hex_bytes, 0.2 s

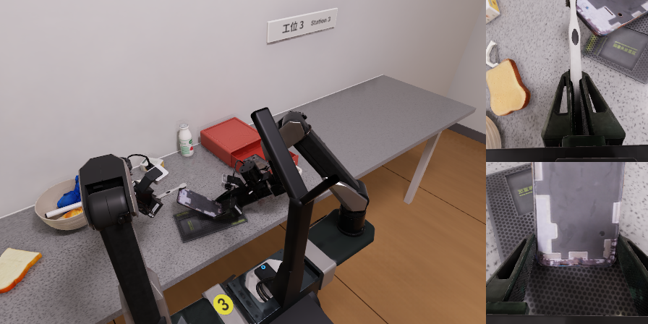R -85 773 770, -86 50 -1, -1 0 100, 73. L -257 662 697, 23 69 69, 77 31 -56, 10. Camera 800, 0 60 80, 100 0 0

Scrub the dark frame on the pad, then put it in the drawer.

8007FE8008007FF800A7378687D77F7EE8227F9FFF
